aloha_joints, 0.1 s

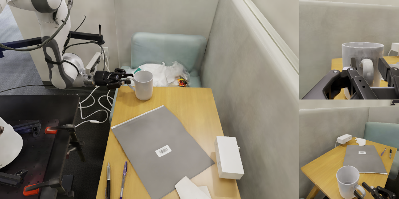R joints 68 68 3 -105 -97 76 -10, 400 377 98, 95 -27 14, -27 -96 0, 42. Camera 435 -380 713, 5 70 -71, 100 -8 0
[1.188, 1.183, 0.060, -1.828, -1.690, 1.335, -0.166, 0.47]

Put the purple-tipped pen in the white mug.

[1.207, 1.136, 0.039, -1.898, -1.710, 1.299, -0.137, 0.59]
